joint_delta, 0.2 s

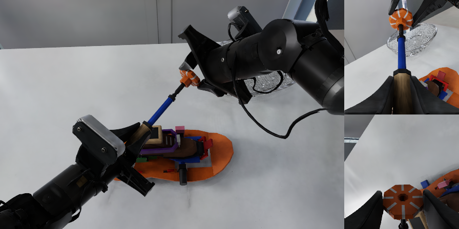R joints 23 105 -92 22 45 45, 446 -62 239, 47 44 -76, -40 -67 -63, 46. L joints -37 89 -34 8 -35 0, 340 44 201, 76 -59 -27, -64 -75 -18, 20. Camera 83 -6 643, 56 -2 -83, -3 -100 0

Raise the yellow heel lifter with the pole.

R518497509512511500454 L501501496503497497480
